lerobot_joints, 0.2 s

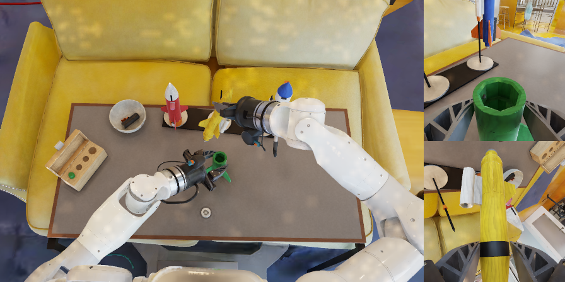R joints -21 -35 25 -110 -45 -37 38, 514 -19 527, 48 62 -62, -36 79 50, 30. L joints 88 -52 -57 -107 -28 18 -17, 436 -21 309, 55 -74 -39, -79 -61 4, 44. Camera -14 3 1459, 41 0 -91, 5 -100 2
{"right_j1.pos": -20.7, "right_j2.pos": -35.4, "right_j3.pos": 25.4, "right_j4.pos": -110.3, "right_j5.pos": -45.4, "right_j6.pos": -37.3, "right_j7.pos": 37.5, "right_grip.pos": 37, "left_j1.pos": 87.9, "left_j2.pos": -51.6, "left_j3.pos": -56.8, "left_j4.pos": -106.6, "left_j5.pos": -27.9, "left_j6.pos": 17.7, "left_j7.pos": -17.0, "left_grip.pos": 55}

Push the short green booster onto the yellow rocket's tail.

{"right_j1.pos": -18.5, "right_j2.pos": -35.9, "right_j3.pos": 23.9, "right_j4.pos": -115.9, "right_j5.pos": -50.1, "right_j6.pos": -36.7, "right_j7.pos": 44.0, "right_grip.pos": 0, "left_j1.pos": 76.0, "left_j2.pos": -48.9, "left_j3.pos": -56.6, "left_j4.pos": -102.0, "left_j5.pos": -31.8, "left_j6.pos": 26.4, "left_j7.pos": -30.5, "left_grip.pos": 0}
